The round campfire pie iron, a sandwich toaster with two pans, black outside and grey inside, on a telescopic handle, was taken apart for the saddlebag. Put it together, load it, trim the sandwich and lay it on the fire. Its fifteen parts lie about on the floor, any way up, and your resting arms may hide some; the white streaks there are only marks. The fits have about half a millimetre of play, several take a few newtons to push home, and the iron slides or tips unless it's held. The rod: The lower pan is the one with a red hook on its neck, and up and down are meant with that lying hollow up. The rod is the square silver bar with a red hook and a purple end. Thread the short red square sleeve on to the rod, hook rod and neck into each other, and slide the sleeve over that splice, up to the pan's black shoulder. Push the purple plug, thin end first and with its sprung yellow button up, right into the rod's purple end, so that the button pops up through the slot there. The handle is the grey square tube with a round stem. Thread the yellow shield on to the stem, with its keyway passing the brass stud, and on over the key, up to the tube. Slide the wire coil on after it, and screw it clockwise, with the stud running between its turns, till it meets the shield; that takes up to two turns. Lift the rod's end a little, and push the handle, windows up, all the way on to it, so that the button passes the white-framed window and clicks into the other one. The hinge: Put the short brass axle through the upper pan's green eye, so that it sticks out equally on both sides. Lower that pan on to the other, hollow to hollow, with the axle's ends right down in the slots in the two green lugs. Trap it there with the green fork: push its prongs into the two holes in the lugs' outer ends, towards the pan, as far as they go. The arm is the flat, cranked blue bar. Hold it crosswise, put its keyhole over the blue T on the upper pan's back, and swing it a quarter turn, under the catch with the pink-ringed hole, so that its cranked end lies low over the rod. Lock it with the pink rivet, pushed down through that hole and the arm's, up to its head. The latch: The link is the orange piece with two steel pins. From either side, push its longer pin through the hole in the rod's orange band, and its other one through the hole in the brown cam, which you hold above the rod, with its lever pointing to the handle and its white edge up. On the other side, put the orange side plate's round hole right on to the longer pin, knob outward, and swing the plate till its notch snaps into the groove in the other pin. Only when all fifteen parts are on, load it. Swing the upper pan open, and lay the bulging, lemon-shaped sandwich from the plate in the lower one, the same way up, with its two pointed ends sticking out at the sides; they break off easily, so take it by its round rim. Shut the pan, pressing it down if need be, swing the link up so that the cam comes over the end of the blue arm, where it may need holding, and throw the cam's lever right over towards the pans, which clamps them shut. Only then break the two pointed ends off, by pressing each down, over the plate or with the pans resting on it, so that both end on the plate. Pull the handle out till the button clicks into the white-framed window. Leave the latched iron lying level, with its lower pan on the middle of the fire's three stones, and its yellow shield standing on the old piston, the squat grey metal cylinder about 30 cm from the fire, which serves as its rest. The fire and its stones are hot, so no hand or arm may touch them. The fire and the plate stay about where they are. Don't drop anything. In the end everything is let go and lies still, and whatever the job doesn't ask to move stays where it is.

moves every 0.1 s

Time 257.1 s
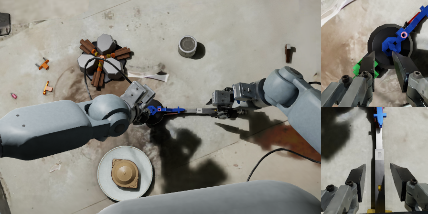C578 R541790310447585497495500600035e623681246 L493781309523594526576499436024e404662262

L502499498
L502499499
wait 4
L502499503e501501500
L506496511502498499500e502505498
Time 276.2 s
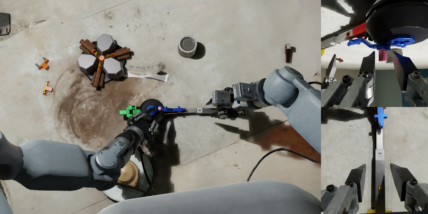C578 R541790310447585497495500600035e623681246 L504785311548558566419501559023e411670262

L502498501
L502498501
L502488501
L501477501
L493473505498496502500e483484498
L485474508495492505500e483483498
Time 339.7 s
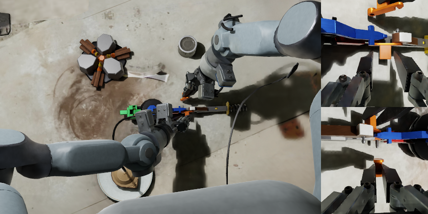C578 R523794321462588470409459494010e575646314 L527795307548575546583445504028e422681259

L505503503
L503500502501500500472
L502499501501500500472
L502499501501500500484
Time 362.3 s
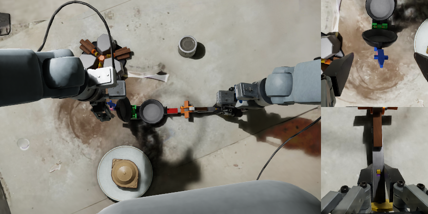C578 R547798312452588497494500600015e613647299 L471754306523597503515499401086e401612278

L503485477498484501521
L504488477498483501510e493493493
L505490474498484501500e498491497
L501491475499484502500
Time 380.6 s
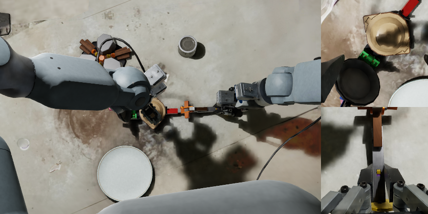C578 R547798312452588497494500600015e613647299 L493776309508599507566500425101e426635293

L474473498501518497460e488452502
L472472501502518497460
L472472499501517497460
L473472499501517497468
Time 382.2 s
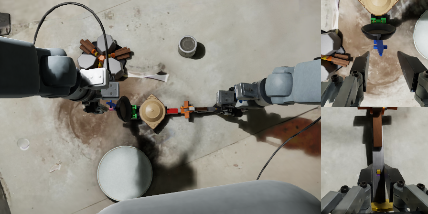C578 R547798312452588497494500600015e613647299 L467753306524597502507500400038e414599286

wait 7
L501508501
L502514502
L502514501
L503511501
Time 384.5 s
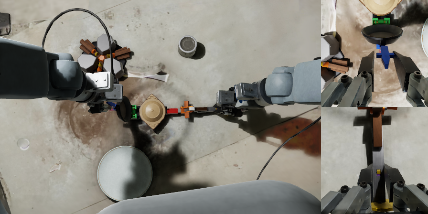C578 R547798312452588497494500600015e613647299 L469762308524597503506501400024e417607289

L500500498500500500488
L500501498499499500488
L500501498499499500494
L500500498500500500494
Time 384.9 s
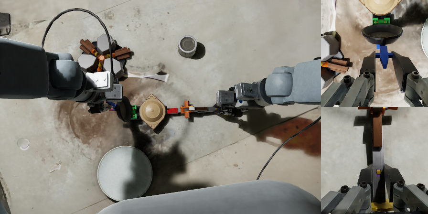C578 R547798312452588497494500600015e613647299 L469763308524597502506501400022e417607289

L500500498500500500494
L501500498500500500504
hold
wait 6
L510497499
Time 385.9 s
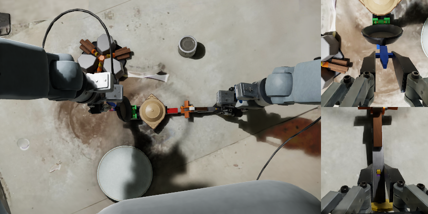C578 R547798312452588497494500600015e613647299 L469762307524597503507501400022e417607289

L521494500500500498500
L530493500500501496500
L531493501500500495500
L532496501500500496500
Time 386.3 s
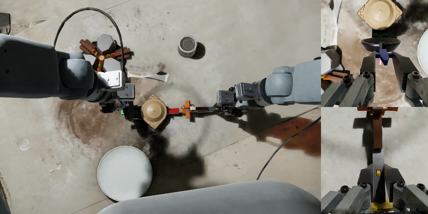C578 R547798312452588497494500600015e613647299 L479760308528596502507500400022e419607290

L532498501500501496500
L532501501500501496500
L530504502500500496500
L530507502501500496500
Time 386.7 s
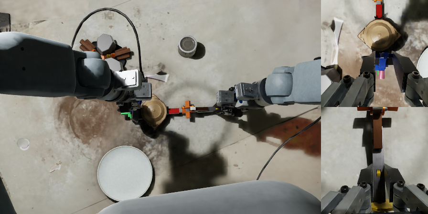C578 R547798312452588497494500600015e613647299 L492761308533594502506500400022e423611293

L528508501501500497500
L527511501500500497500
L527513502500500497500e504525502
L525515502500500496500e502529500
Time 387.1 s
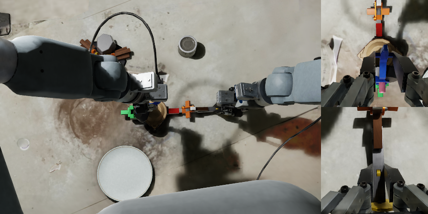C578 R547798312452588497494500600015e613647299 L503765309537593503506501400022e426619295

L524517502500499496500
L521519503500499497500
L521521502500500497500
L519522502500500497500e504531497
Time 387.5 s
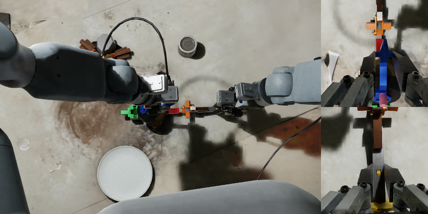C578 R547798312452588497494500600015e613647299 L512772309542591503506500400022e430629295

L517524502500500497500e502534494
L515525503500499496500
L513525503500499497500
L508521502500500498500
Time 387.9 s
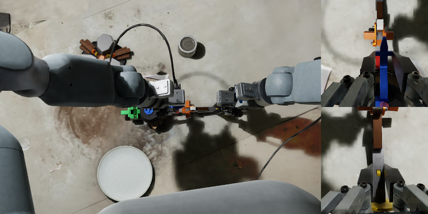C578 R547798312452588497494500600015e613647299 L518782310546589503506500400022e432641294

L505516502e499521493
L503513502501500499500e495519492
L503511503
L502511503500499498500
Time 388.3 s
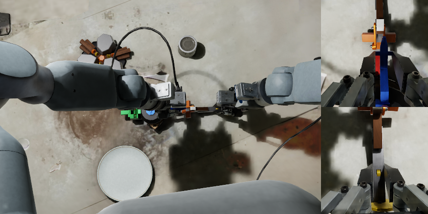C578 R547798312452588497494500600015e613647299 L520787310548588503506500400022e432647291

L502511503
L502511502
L502509502501500499500e496515492
L501508502e493515491
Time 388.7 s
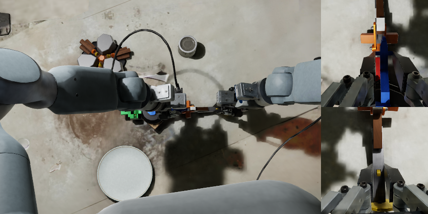C578 R547798312452588497494500600015e613647299 L521790310549587503506501400022e432652290

L500507502
L500508502
L500508502500500499500
L501505501500500499517e498508495
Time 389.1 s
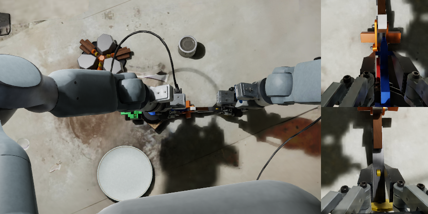C578 R547798312452588497494500600015e613647299 L521793310550587504506501400024e432655288

L500503501500500500517e497506496
L499501502500499500512
L498501504
L497501503
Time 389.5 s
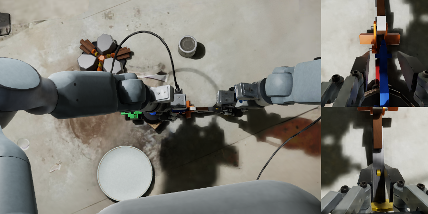C578 R547798312452588497494500600015e613647299 L522793310550586503506500400037e431656287

L498501502
L498501502
L498501502
L498501502
L498501502
L499501502
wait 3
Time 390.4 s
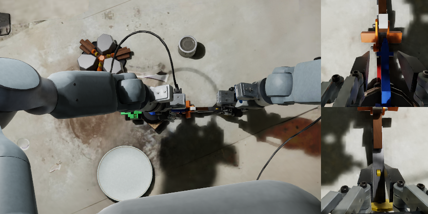C578 R547798312452588497494500600015e613647299 L521793310550587504507501400037e431656287

R500500500500500500514 L500491500500500500525
R500500500500500500514 L500481500500500500525
R500491500500500502511 L501473500500500499516
R499483500500500504500 L502471499
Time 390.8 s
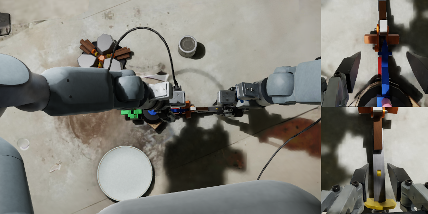C578 R548796312451587497494500600028e614647298 L520786311550587504507501400062e428651288

R498483500500500510500 L498472498
R495488499500500515500 L494473499
R501494500500500513500 L481481499500500501500
R501494501500500512500 L470489498500500502500
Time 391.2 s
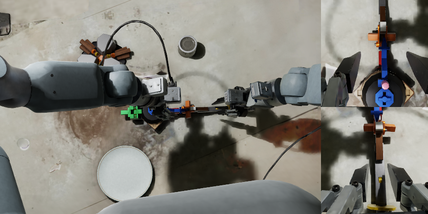C578 R545790311435576495493500600028e617648295 L515777311549587505507501400062e421644287

R500495503500501509500 L473496496
R502497502500501508500 L474499497499501502500
R499495501500500510500 L471500497
R500496501500500509500e504517485 L466501499500500502500
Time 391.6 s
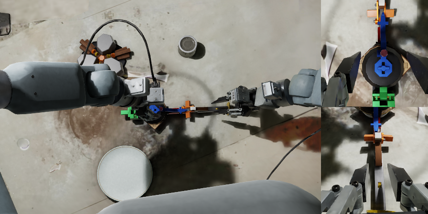C578 R545788311425566495493500600028e618652292 L502777310547588504507501400062e415640285

R500499502500500505500e506513486 L465503498
R502500503 L467501497500500502500
R500500502 L465502498
L472504498
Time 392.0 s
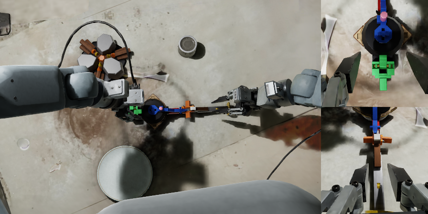C578 R545788312423564495494500600028e619655289 L489778309545589504507501400062e409637281

Re506503492 L477506498500500501500
Re507504490 L480507500
L484506499500500501500
L489504500
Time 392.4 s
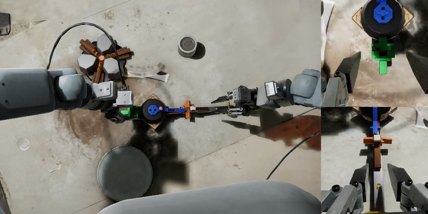C578 R545788312423563495494500600028e621656287 L481781308543590504507501400062e406636279

L495506499
L499508499
Re506503491 L500509499
Re506504490 L501507500
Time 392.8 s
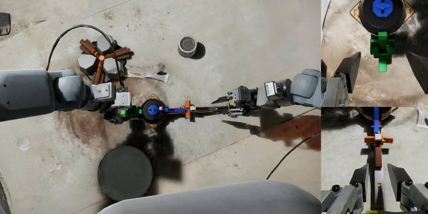C578 R545788311423564494493500600028e622657286 L480783308543590504507501400062e407638279

R500499502 L500507500
L501507500
L501506500
L501503500
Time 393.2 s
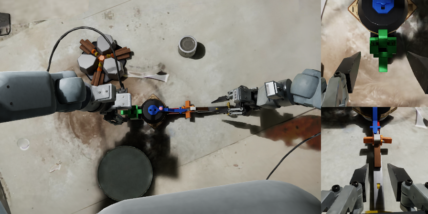C578 R545788312423563495494500600028e622657284 L480786308543590504507501400062e408640280

Re503501496
Re503501496 L502500500
L502500500
hold
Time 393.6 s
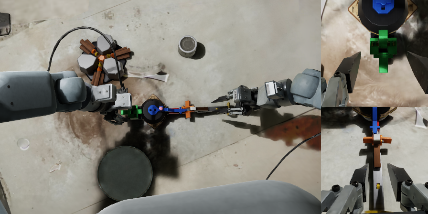C578 R545788312423563495494500600028e623658284 L480786308543590504507501400062e408641280

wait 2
L502507500
L503512499
L503512499499499500500
L503509501
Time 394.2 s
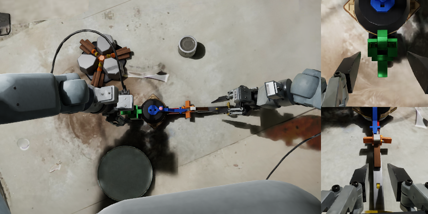C578 R545788312423563495494500600028e623658284 L481790308543590504507500400062e410643280

L503507501
L503507500
L503506501
L503506501
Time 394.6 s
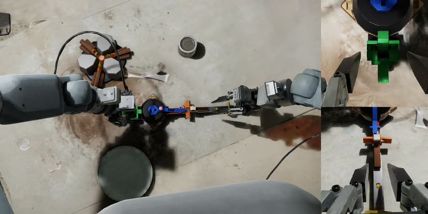C578 R545788312423563495494500600028e623658284 L483793308543590503508500400062e412646280

L504506501
L502504501
L501501501500500500460
L500500501500500500460
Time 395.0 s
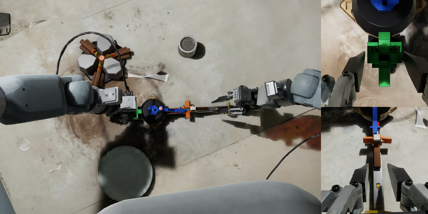C578 R545788312423563495494500600028e623658284 L483794308543590504508500400046e413647281

L501500500500500500460
L501500500500500500460
L501500500500500500460
L501500500500500500460
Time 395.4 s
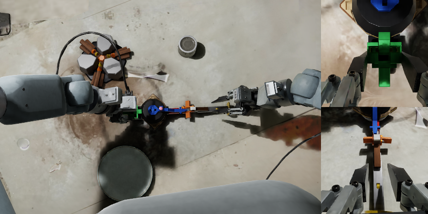C578 R545788312423563495494500600028e622658284 L483794308543590504507500400042e413647281

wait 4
R498506500500500499500
R496511500
R495510500499500499500
R495507501
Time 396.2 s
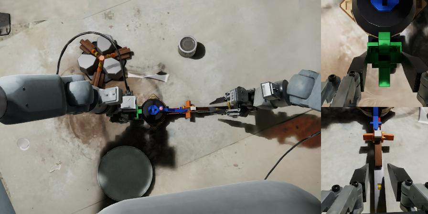C578 R544791312424565494493501600028e621660284 L483794308543590504507500400042e413647281

R495506501e498508495
R494505500e499509493
R494504500
R493504501
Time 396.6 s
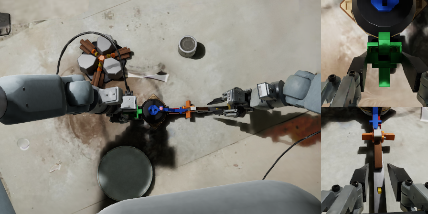C578 R542793311424565494494501600028e620663283 L483794308543590504507500400042e413647281

R493504501
R496503501
R499501501500501500495
R500500501500501500495e502502496
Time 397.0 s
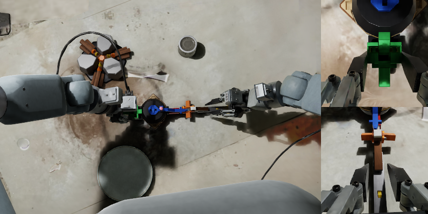C578 R541794311424565495494501600026e619664283 L483794308543590504507500400042e413647281

R499499500500500500494
R499499500500500501494
R499499500500500501494
R499500500500500500494
